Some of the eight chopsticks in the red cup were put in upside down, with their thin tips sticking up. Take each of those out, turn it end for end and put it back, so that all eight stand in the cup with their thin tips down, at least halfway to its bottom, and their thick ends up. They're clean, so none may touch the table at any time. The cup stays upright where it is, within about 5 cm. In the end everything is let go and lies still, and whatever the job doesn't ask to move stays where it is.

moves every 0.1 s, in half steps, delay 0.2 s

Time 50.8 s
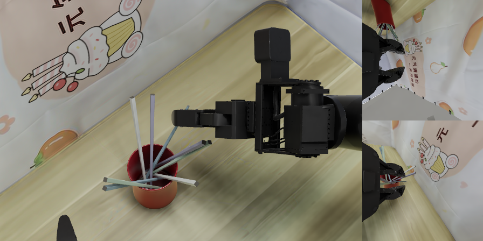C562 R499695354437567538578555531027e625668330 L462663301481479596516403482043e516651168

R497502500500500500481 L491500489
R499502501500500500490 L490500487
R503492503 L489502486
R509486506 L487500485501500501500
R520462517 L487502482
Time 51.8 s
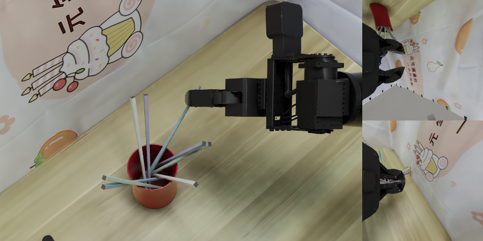C562 R503686360437568538578555530004e627665335 L457663295481478596519404482043e515648166

R523456522 L509500503501500501500
R514464500492500509497 L513500510501500504500
R511464480478502517497 L520502520
R512464479472504520497 L526500525503500503500
R511470480472502520497 L523498525
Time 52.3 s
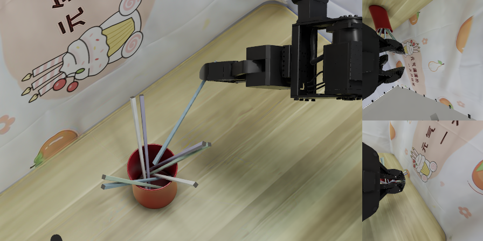C562 R508674363434567534575560527004e632662338 L460664296480477595523404482043e517649167

R508474483472502520497 L522498527501498501500
R505480483472504520497 L522498527
R500484486472504520497 L523496525503500503500
R498488487471502519497 L519496524
R496492490471504519497 L516496524
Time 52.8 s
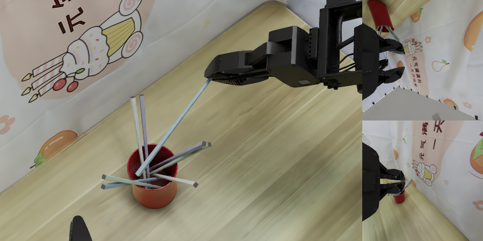C562 R509666357421559517560580505004e639662331 L466665303480476595526405481043e520654170

R493496493471504519497 L514496522
R489500492471502519497 L513496521500500503500
R486502495473504519497 L512498520
R480504495471504519497e488514463 L512496517e513514515
R477506492471502519497 L510496515e511514514
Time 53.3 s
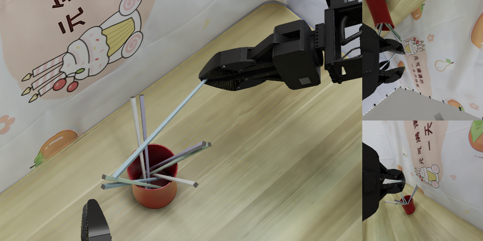C562 R506664355412548506546587483004e640663325 L469664307480476595527406481043e522656173

R487506499485502510497 L504496510
R490506499490502507497 L503498506
R484502496487500510497 L503500506501500501500
R486506495486500509497 L503500506
R489504497489500506497 L501500504
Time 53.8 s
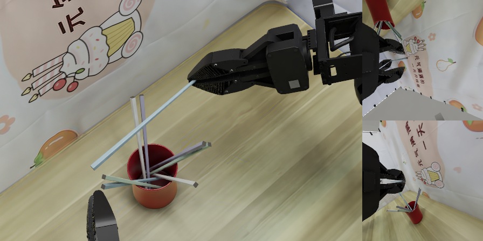C562 R502665354407536500534588465004e638666319 L471664310480475595528406481043e524659175

R487502496490500507497
R491500497496500504497 L501498504
R497502497 L502498507
L503498508
L504498507
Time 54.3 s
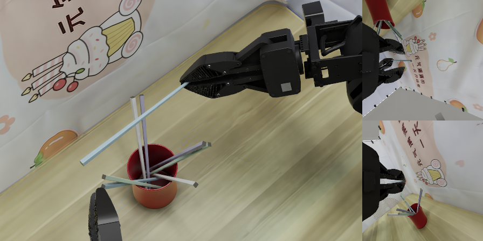C562 R500665354405532498530586459004e636666318 L472664311480475595528406481043e524659176

Re507496510 L501500504
Re507496510
hold
R500498497
hold
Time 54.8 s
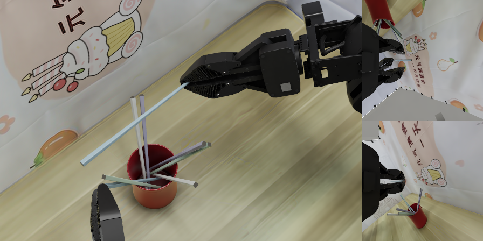C562 R500666354405532498530586460004e637666318 L472664312480475595528406481043e524660177

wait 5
L497494520501500501490
L493488541501500501490
L489482554501500501492
L489482557
L493486544501500501487
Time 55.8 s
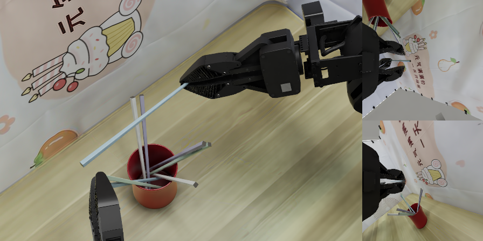C562 R500665354405532498530587460004e637666319 L471663317480474595528406480035e523662180

L495488531501500501488
L497496517500500500476
L499498507500500500482
L500500503500500500481
L500500503500500500490
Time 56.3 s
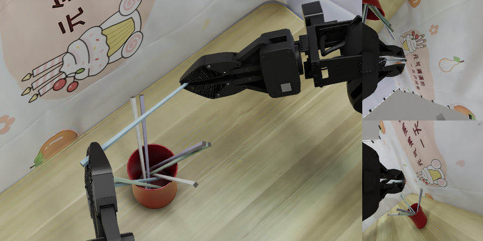C562 R500665354405532498530587460004e637666319 L469660326480474594529406480009e520666188

L500500500500500500493
L500500500500500500493
R503498500500500500516 L500500500500500500493
R506498500500500500516
R531488500500500500526
R557482502500500500518
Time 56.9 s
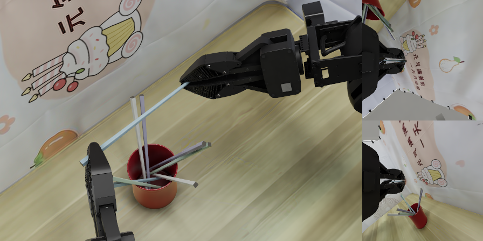C562 R500665354405532498530586460009e638665318 L469660326480473594529406480007e520666187

R565482505501500499511 L498484490489498511493
R559486505 L497468480478496523493
R535492504500502500540 L493462470478496529493
R516498504500502500540 L491472466476496527493
R507496501500500500540 L490488465473496527493
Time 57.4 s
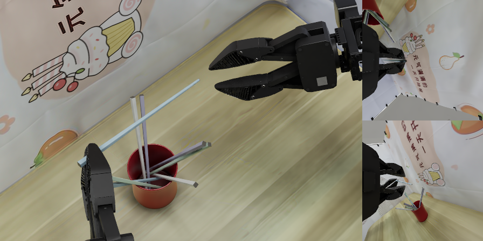C562 R512661353405532497530587460034e647661315 L469657324481481596539408490007e518663183

R507496501500500500535 L494490466475498529493
R507498501500500500523 L495502468475498529493
R507498501500500500514 L500508469475498529493e494468466
R506498503500500500505 L504514473473496527493e498472470
R506498503 L505514477473496527493
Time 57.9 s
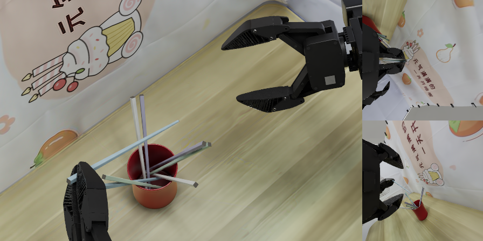C562 R514660354405531498530586459091e649659314 L467656315480501598562423514007e513654172

R507498501 L513518487475498526493
R507498501 L515520493476498527493
R507498501 L527520504475498526493
R507498501 L536518512475498526493
R506498500 L544510529476500527493
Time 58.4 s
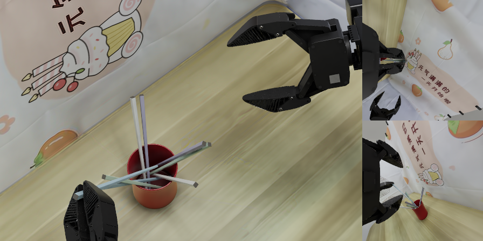C562 R516660354405531498530586459092e650659313 L469662311473519594578447534007e511650169

R506498500 L551510539475500526493
R506498500 L544526540489502514493
R506498503 L533546535
R504498501 L520564522
R504498501 L516556518
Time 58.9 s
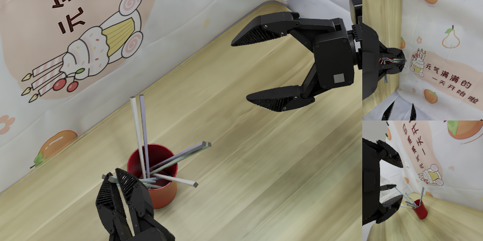C562 R517659354405531498530586459092e651658313 L478669319468528590585467541007e508655175

R506498500 L512544517
R504500501 L511540514
R503500500 L509530511
R503500500 L507524510
R503498503 L506520508
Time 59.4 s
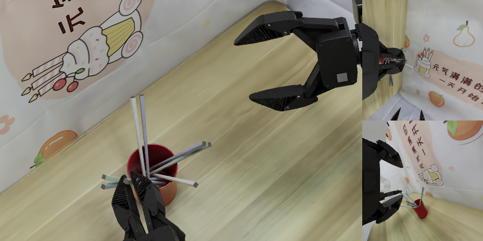C562 R518659354405532498530586459092e652657312 L480680323468528590585466541007e513659178

L504516507
R501498501 L503514506
L503510506
L503510506
R503500500 L501508504
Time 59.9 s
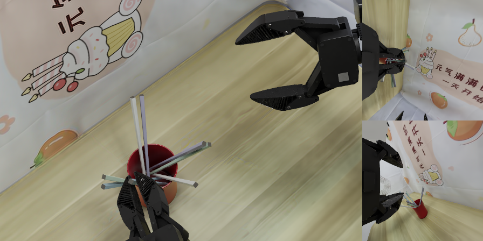C562 R518659354405531498530586459092e652657312 L481684324468528590585466541007e514661180

L501508504
L503506503
hold
hold
hold
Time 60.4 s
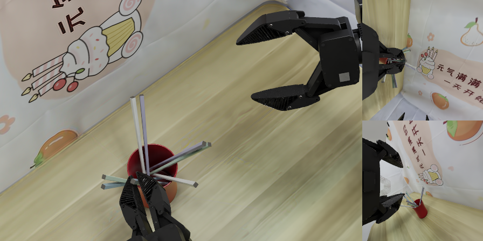C562 R518659354405532498530586459092e652657312 L482686325468528590585466541007e515661181

hold
L500500497500500500514
L500498497500498500507
L501498493500500500516
L504494490500500500512
L510490470500500500509
L516486455
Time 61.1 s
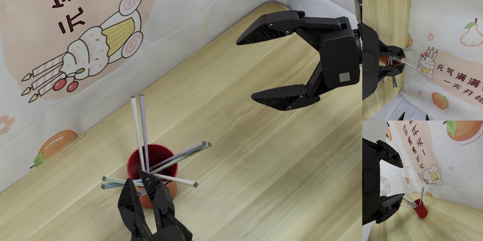C562 R518659354405532498530586459092e652657312 L482686324468528590585466541019e515660179

L519472446497500500520
L521454445497500500519
L516432457500500500534
L512424467500500500525
L508422480501502501537
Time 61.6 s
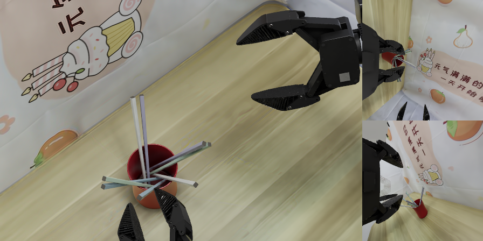C562 R518659354405532498530586459092e652657312 L486678313467529590584466541043e515652169

L506430489500502503526
L501460496499500501517
L500484500501500501506
hold
hold
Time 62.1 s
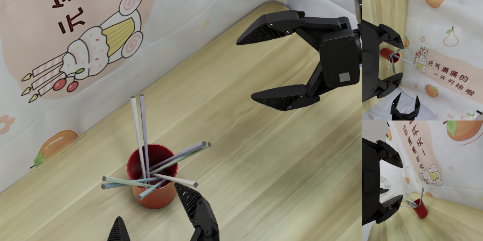C562 R518659354405532498530586459092e652657312 L488663309468528590584466541084e511645164

hold
hold
hold
hold
hold
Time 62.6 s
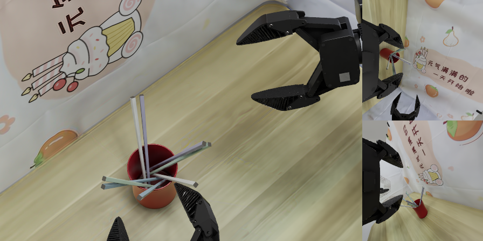C562 R518659354405532498530586459092e652657312 L487663309467528590585466541084e511645164

hold
hold
hold
hold
hold
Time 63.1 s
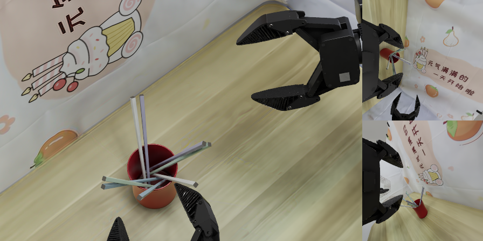C562 R518659354405532498530586459092e652657312 L488663309467528590585466541084e511645164

hold
hold
hold
hold
hold
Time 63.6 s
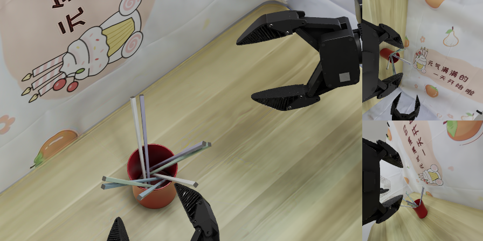C562 R518659354405532498530586459092e652657312 L487663309467528590585466541084e511645164

done
